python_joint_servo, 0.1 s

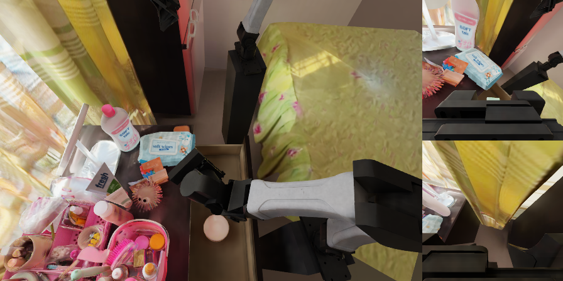R joints 0 73 72 -42 0 0, 335 -382 229, 73 1 -69, 1 -100 0, 74. L joints -26 96 49 4 41 5, 293 118 73, 21 -84 -51, -82 -43 37, 21. Camera 323 366 714, -10 -46 -88, -98 21 0
right.servo_j([0.005, 1.270, 1.255, -0.740, -0.007, -0.005])
right.gripper.move(0.074)
left.servo_j([-0.462, 1.678, 0.860, 0.077, 0.714, 0.093])
left.gripper.move(0.021)

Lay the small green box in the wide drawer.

left.servo_j([-0.498, 1.590, 0.788, 0.094, 0.580, -0.147])
left.gripper.move(0.011)
